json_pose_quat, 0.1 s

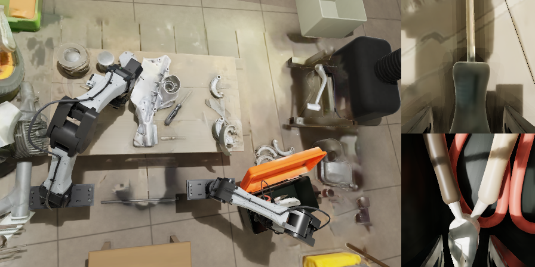R -92 -571 37, 33 -15 -93, -93 -25 -28, 39. L 381 125 261, 10 30 -95, 94 -35 -2, 57. Camera 28 21 1278, 19 -25 -95, -4 -97 24
{"right": {"position": [-0.092, -0.571, 0.037], "rotation": [0.043, -0.770, 0.611, -0.179], "gripper": 0.039}, "left": {"position": [0.381, 0.125, 0.261], "rotation": [0.098, -0.811, -0.563, -0.128], "gripper": 0.057}}

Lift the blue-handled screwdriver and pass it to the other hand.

{"right": {"position": [-0.092, -0.571, 0.042], "rotation": [0.044, -0.770, 0.611, -0.177], "gripper": 0.040}, "left": {"position": [0.379, 0.125, 0.257], "rotation": [0.100, -0.812, -0.562, -0.121], "gripper": 0.053}}
